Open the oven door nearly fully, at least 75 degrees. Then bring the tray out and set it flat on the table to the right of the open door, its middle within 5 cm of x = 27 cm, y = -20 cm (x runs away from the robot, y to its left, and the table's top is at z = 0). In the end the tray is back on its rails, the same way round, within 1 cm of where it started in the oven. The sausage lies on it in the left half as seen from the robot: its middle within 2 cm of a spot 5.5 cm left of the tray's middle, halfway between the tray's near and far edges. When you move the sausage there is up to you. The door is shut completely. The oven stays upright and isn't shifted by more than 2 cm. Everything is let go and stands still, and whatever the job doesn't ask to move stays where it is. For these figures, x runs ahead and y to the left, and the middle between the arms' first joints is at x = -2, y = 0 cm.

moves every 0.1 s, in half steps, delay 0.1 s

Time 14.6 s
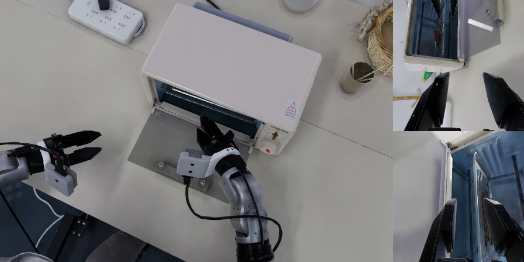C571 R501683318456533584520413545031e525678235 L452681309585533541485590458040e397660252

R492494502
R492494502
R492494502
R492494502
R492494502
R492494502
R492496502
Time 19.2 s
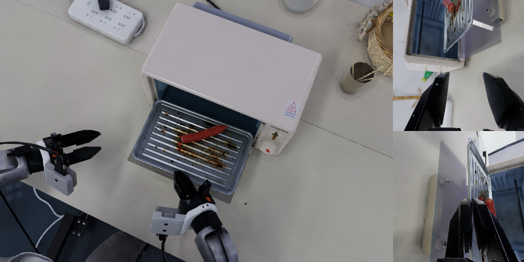C571 R488684291454533583519413545005e520687213 L452681309585533541485590458040e397660252

R489494472
R489496476
R490498478
R490498478
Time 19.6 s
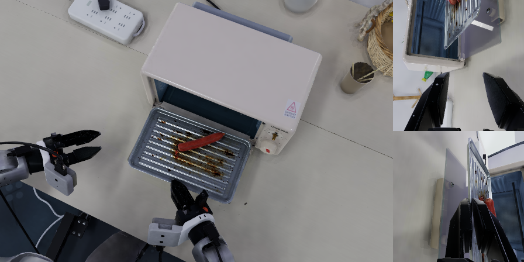C571 R487683287453532583518412544005e520687210 L452681309585533541485590458040e397660252

R492498477
R490498478
R491498480502498499497
R492498486
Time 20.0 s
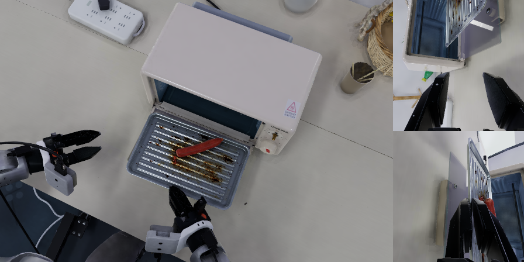C571 R486683284453532582518412544005e519687207 L452681309585533541485590458040e397660252

R495498491
R494498494
R494498494
R494498494
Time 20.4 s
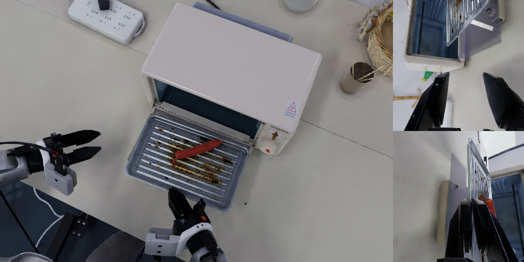C571 R486683284453532582517412544005e519687206 L452681309585533541485590458040e397660252

R494498494
R494498494
R494498494
R494498494
R498498496
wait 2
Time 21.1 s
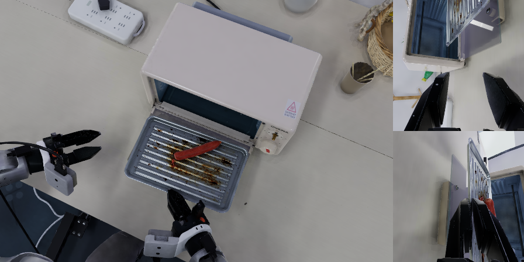C571 R485683283453532582517412544005e519687205 L452681309585533541485590458040e397660252

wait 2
R520502491
R541502483
R564500475
R572494473
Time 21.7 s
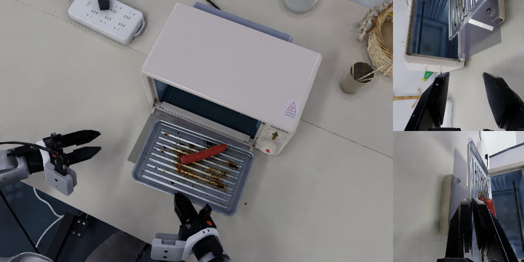C571 R490684281454533582516412544005e522684202 L452681309585533541485590458040e397660252

R576492473
R578494472
R583498473
R583498473504504503497
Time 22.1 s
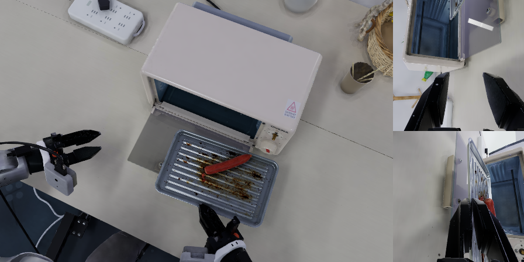C571 R502684275453533582515412545005e530677194 L452681309585533541485590458040e397660252

R586496474504506503497
R588496473504506503497
R590498472
R590500470
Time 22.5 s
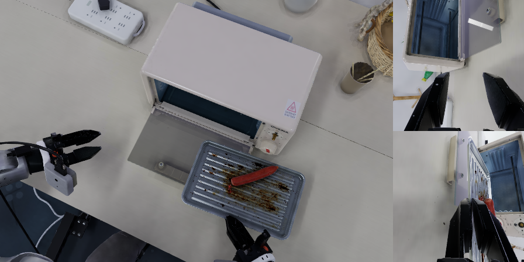C571 R515686270453533582516412544005e533669188 L452681309585533541485590458040e397660252

R590502465503506501497
R588502464503506501497
R586506461503506501497
R584510457503506501497
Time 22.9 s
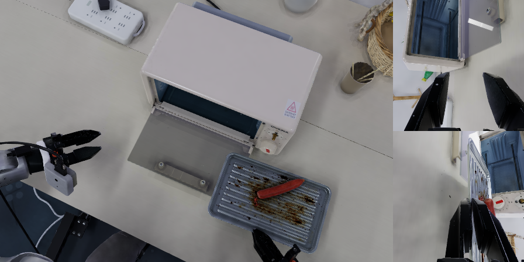C571 R527688263453533582517412544005e535665186 L452681309585533541485590458040e397660252

R580512455503508501497
R576520455500506500497
R574528456498506501497
R556532472490506503497
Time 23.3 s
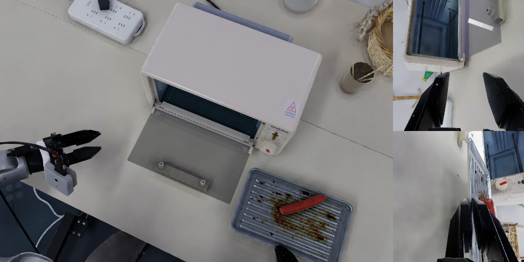C571 R538692256454532583518412544005e537664188 L452681309585533541485590458040e397660252

R534536486481506508497
R519532497475504509497
R518528499476506511497
R520526499473508512497
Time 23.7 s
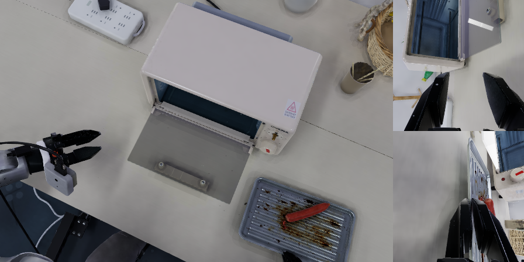C571 R541698254451538578521418553005e540664192 L452681309585533541485590458040e397660252

R517524498471508513497
R518526495468508513497
R519530492467508511497
R521524493476508506514
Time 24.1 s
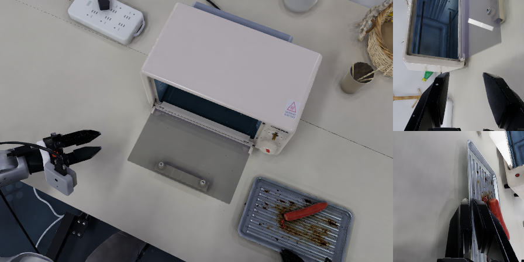C571 R541700255447544573527427563005e542662195 L452681309585533541485590458040e397660252

R523520492482508501508
R523502497493510499513
R520500496494508497508
R521486493493506495518
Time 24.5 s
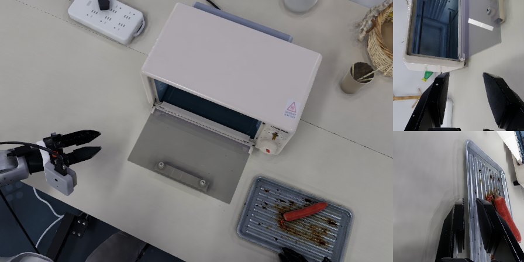C571 R542702255447547570530433568017e543661196 L452681309585533541485590458040e397660252

R520474491490504494514
R528470510485500485508
R536466537482500480500
R548472560479496473511
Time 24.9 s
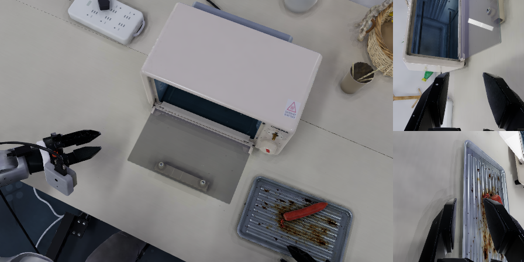C571 R543699255448554566525436573032e544657196 L452681309585533541485590458040e397660252

R553482560476498472511
R547492545480500479506
R546498530478504480500
R544496526481502481500
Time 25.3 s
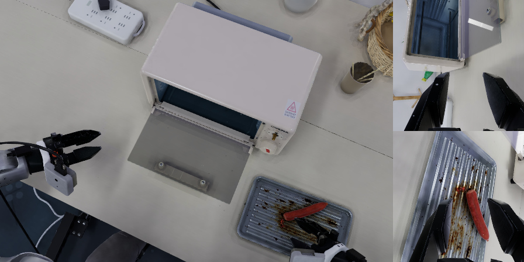C571 R548696266452568556510441580042e547655205 L452681309585533541485590458040e397660252

R542492527483502482500
R538494520485504485500
R533496512489506488500
R532494508487504484500
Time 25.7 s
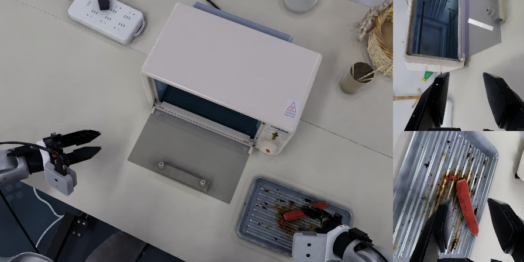C571 R551695271457577548502448585042e548655213 L452681309585533541485590458040e397660252

R530490509485500481500
R529488512481500478500
R527492504477498474500
R525492496474496469500
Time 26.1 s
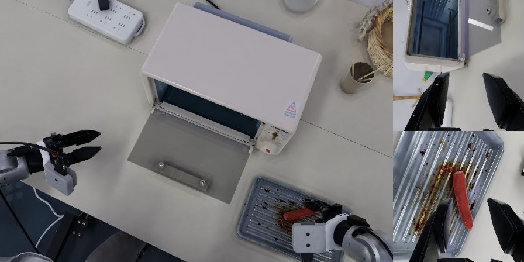C571 R553695273465585539493456590042e549654217 L452681309585533541485590458040e397660252

R520490494472494465500
R519488497472492465500
R520488496472494465500
R520488496472492465500
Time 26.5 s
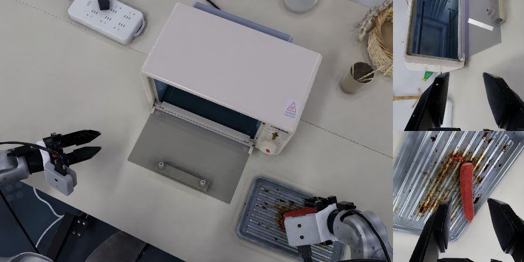C571 R555694272480596522479474594042e549651221 L452681309585533541485590458040e397660252

R520488494477496469500
R517486498481496474500e501470518
R517488498490502485500e502474508
R512490498496504493500
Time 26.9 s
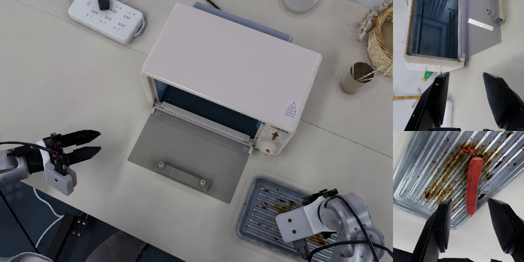C571 R556693272497600508468492594042e548649224 L452681309585533541485590458040e397660252

R508494498500508500500
R510488501503508501500
R511488503503508501500
R511488503503508501500
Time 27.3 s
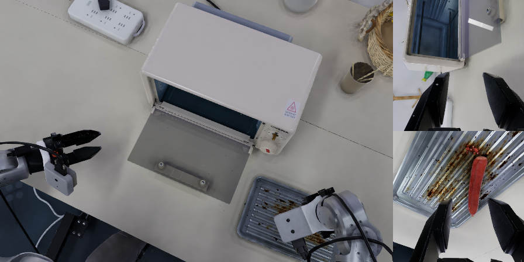C571 R556694271498600505468495594042e549648225 L452681309585533541485590458040e397660252

R511486503503508501500
R511486503503508501500
R511486503504506500500
R511486503504506500500
R511486503504508500500
R511486503504508500500
R511486503503508501500
R514486504503508501500
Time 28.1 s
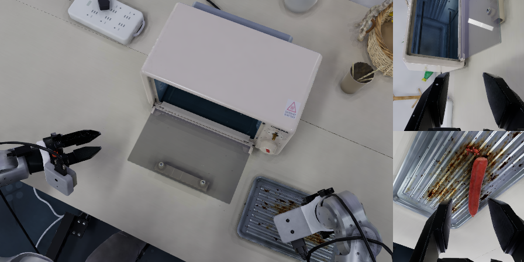C571 R556694271498600505468495594042e549648225 L452681309585533541485590458040e397660252

R512486505503508501500
R512486505504508500500
R512484505504506500500
R512484505504506500500
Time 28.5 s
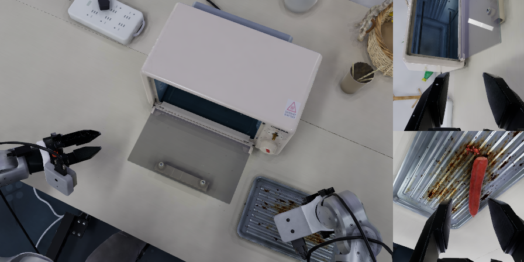C571 R556694271498600505468495595042e548648225 L452681309585533541485590458040e397660252

R509500513506510503495
R508514523506514506495
R510526522505516504494
R517528514503514501500
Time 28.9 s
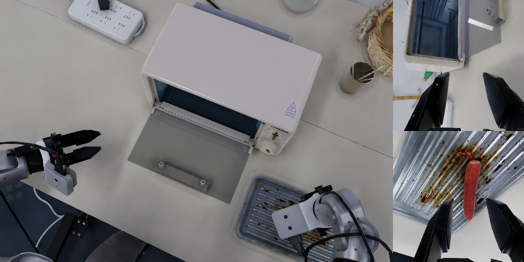C571 R555697273495600506470493595038e548649226 L452681309585533541485590458040e397660252

R517514507504512498500
R516506505504510498500
R515502503504508498500
R514498504502506499495e502488504
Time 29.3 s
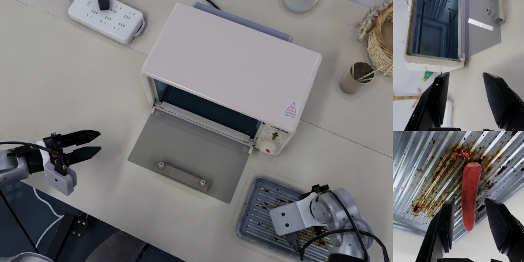C571 R555701274495600507472492596035e547651228 L452681309585533541485590458040e397660252

R514494504502508499495e502486504
R514490501503508501492
R514488501503510501492
R514488504503508501492
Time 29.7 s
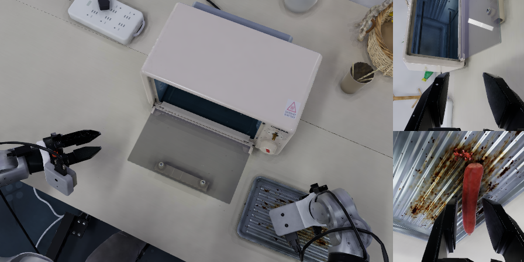C571 R555702274495600506471493595027e547650228 L452681309585533541485590458040e397660252

R512488505503508501492
R512488505504508500492
R513486507504508500492
R513486507504508500493
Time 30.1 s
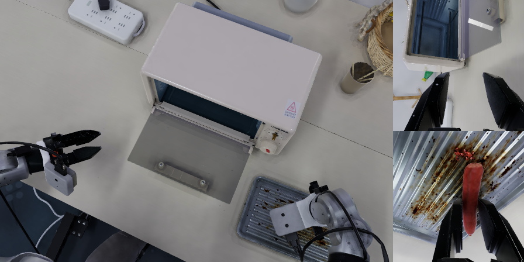C571 R555703274495600506472493596017e547650228 L452681309585533541485590458040e397660252

R512486505504508500494
R512486505504508500495
R512486505504508500495
R513486507504508500495
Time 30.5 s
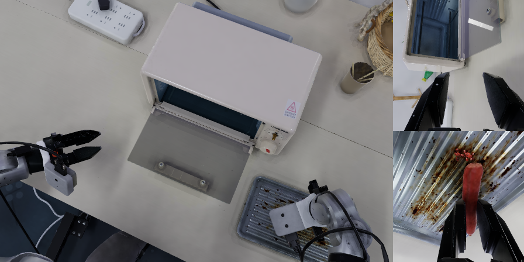C571 R555703274495600506471493596012e547650228 L452681309585533541485590458040e397660252

R512486505503508501506
R514478504503508501500
R514470506504508500500
R513456507504508500500
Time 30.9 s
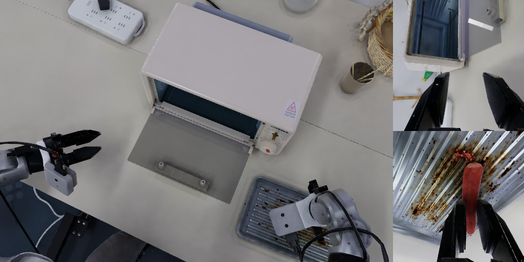C571 R555702274495600506472493596013e547650228 L452681309585533541485590458040e397660252

R513448507504508500500
R509456509504506500500
R511470508504506500500
R511480508504508500500
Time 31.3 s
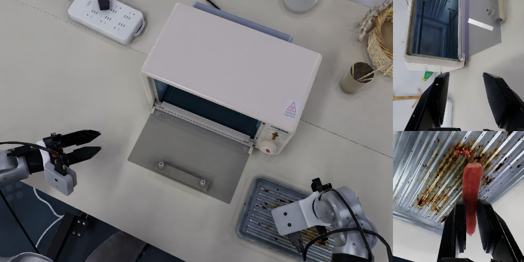C571 R555698274495600505471494596013e548648228 L452681309585533541485590458040e397660252

R511480508506508499500
R511480508507508501500
R511480508507506501500
R511482508505508502500
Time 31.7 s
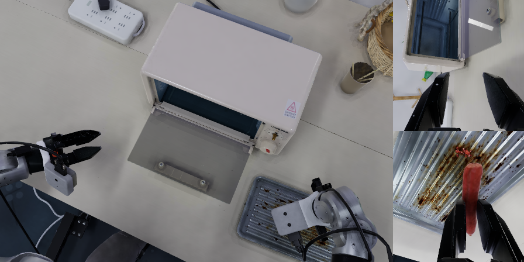C571 R555698274496600505471494596013e548648228 L452681309585533541485590458040e397660252

R513484507504508500500
R513484507504508500500
R513484507504508500500
R513484507504508500500
R513484507504508500500
R513484507504508500500
R513484507504508500500
R510486506504506500500
R505490504
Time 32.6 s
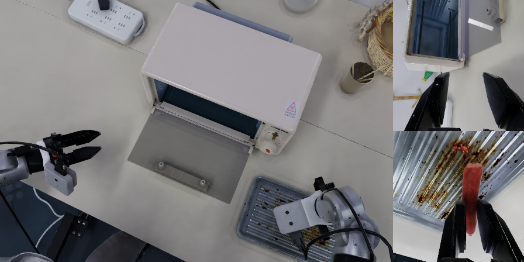C571 R556697274496600507473492596013e548648228 L452681309585533541485590458040e397660252

R504494503
R503496501
R503496501
R503496501
R503496501
R503496501
R503496501
R503496501
R501496502
R503496501
R503496501
R475498500500498500500
R447500499500494500500
R422504499498490501500
